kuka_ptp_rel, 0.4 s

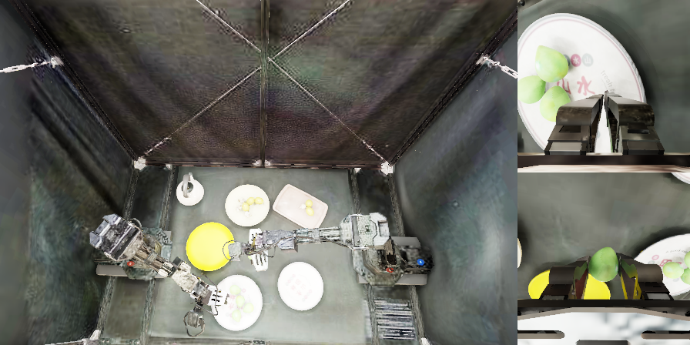R joints -1 23 2 5 50 -15, -9 30 86, -8 25 -96, -98 -20 2, 34. L joints -28 7 48 4 7 70, -172 143 17, -21 -41 -89, 17 88 -45, 0. Camera -233 1 1252, 45 1 -89, 3 -100 0

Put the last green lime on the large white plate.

R: PTP_REL {A1 5.88, A2 -1.06, A3 2.97, A4 2.09, A5 -6.32, A6 -3.88}
R: GRIP(0.0)
L: PTP_REL {A1 -0.02, A2 -0.06, A3 0.03, A4 0.05, A5 0.03, A6 -0.07}
